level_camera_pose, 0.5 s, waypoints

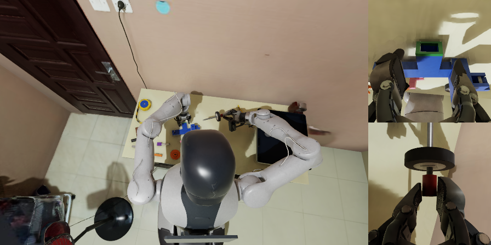R 261 1059 434, -82 50 28, -19 -70 69, 20. L -8 1189 427, 4 96 -28, 99 0 15, 61. Camera 1227, -1 94 34, 100 1 0
R565765359418550528481430569020 L498797357504596472599500515061

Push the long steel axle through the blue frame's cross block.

R565765359418550528481430569000 L497801357503596472599501515060
